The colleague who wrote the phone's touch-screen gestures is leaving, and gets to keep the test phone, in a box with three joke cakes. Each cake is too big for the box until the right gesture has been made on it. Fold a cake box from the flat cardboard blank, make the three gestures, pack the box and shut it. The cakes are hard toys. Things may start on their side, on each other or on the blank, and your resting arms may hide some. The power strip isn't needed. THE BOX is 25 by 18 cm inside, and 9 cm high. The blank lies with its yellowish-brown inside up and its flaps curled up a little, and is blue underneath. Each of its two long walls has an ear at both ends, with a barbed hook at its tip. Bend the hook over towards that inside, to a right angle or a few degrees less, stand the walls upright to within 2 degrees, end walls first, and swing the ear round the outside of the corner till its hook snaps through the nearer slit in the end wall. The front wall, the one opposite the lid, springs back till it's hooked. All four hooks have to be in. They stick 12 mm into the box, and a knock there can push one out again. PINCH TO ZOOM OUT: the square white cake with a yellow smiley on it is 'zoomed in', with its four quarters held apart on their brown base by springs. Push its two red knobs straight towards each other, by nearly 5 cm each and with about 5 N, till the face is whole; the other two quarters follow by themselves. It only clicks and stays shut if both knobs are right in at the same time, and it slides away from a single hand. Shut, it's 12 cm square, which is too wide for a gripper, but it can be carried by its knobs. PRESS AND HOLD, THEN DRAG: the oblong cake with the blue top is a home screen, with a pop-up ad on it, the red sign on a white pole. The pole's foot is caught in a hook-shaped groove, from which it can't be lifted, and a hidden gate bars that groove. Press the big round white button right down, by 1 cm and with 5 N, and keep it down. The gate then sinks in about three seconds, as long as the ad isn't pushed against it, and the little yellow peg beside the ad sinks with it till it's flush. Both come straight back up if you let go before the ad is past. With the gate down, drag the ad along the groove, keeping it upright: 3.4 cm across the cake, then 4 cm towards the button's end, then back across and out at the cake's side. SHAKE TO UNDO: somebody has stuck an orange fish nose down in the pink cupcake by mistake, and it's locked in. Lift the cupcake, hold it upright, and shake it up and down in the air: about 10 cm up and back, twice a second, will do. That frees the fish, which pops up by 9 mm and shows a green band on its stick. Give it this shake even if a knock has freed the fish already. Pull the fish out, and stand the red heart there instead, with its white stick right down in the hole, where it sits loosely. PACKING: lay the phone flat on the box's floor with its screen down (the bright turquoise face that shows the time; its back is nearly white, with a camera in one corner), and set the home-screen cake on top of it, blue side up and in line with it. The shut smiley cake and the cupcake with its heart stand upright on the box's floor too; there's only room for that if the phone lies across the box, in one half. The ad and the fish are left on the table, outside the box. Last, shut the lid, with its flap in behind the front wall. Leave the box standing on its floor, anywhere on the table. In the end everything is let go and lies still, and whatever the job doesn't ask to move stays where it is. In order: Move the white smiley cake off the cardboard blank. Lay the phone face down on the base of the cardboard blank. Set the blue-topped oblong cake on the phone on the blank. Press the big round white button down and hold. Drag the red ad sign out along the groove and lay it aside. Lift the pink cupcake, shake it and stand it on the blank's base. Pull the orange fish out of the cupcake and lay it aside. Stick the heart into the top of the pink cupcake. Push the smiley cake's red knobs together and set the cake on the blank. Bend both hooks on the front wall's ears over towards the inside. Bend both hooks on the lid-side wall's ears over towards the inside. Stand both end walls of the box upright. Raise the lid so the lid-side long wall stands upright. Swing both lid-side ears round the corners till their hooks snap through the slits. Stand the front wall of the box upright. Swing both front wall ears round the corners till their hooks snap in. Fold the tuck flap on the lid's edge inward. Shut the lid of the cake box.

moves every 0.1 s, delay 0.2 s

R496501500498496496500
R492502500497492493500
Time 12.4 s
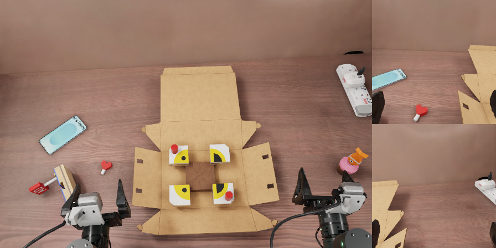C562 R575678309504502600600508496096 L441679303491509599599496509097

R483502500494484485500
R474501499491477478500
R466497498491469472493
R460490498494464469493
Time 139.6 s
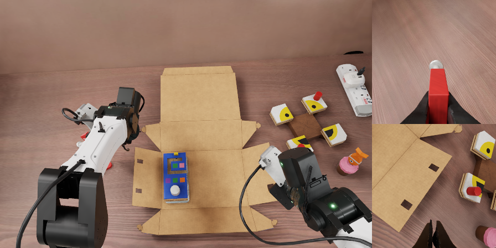C562 R557687311504582557576460551000 L420698341428568515539522590011

R554483514492536519500 L425502510520472526490
R555479515494536518500 L444500508517478522490
R555479516495536517500 L459502505514482519490
R555480516495536516500 L476510500508489513490
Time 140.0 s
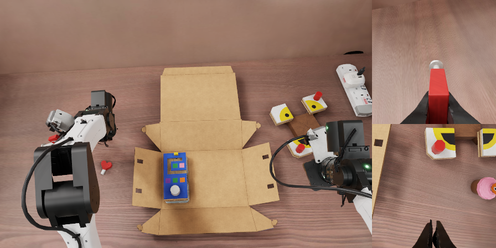C562 R579684313513592537596479517000 L394706344412548500505510599011

R556481515495536515500 L485517498505494509490
R548483515497532513500 L491521496502497506490
R540485514499527510500 L495525492499498505490
R529487512501520507500 L497527488496498504490
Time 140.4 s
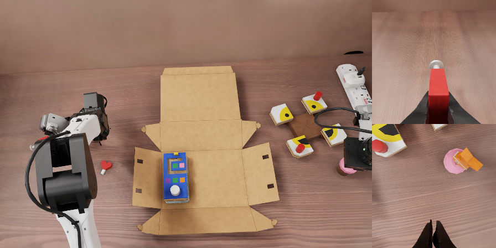C562 R599680315511598518597493478000 L386711346408539494494501600011

R523489510502516506500 L497525487495499503490
R512491507503509503500 L499510493498499503490
R504492506504504501500 L501497497499500502490
R500493505504501500500 L501494497
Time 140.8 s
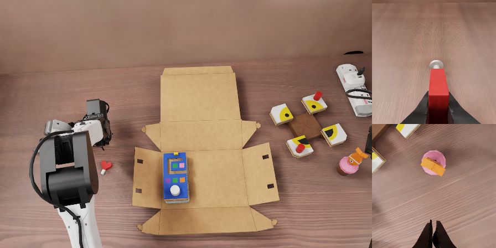C562 R609678317508599511590498458000 L386719345408538494494501600011

R500493505504501500500 L501495498
R500493505504501500500 L501495498
R500493505504501500500 L501495498
R501493505504500500500 L500494498
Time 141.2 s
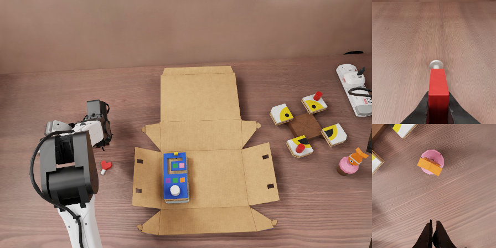C562 R609678317507599511590498456000 L386719345408538494494501600011

R501493505504500500500 L500495498
R501493505504500500500 L500495498
R500493505504500500500 L501495497
R500493505504500500500 L501495497
R501493505504500500500 L500495498
R501493505504500500500 L500495497
R501493506504500500500 L500495497
R500493506504500500500 L500495497
R500493506504500500500 L500496497
R501493505504500500500 L501497497
R501493505504500500500 L501497497500500502540
R501493505504500500500 L500497497500500502540
R501493505504500500500 L500497496499500502537
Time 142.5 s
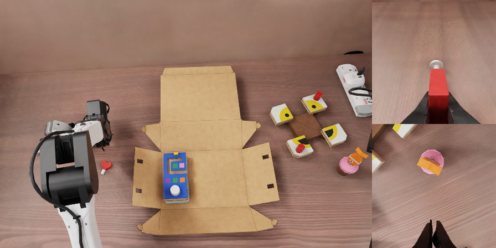C562 R609678317507599511590498455000 L386719345408538494494501600017

R501493506504500500500 L501497497499500502512
R500493506504500500500 L501497497499500502505
R500495505504500500500 L500497497
R500496504503500500500 L500497497
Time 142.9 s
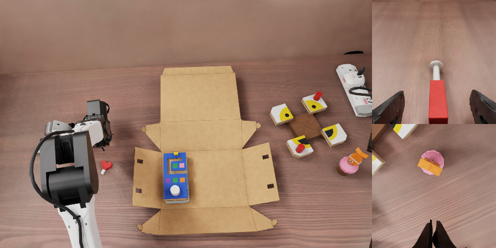C562 R609677317507599511590498455000 L386719345408538494494500600060

R500496504503500500500 L500497497
R500496504503500500500 L501497497
R500496504503500500500 L501497497
R500496503503500500500 L501497497
R500496503 L500497497
R500496503 L500497497
R500496503 L500497497
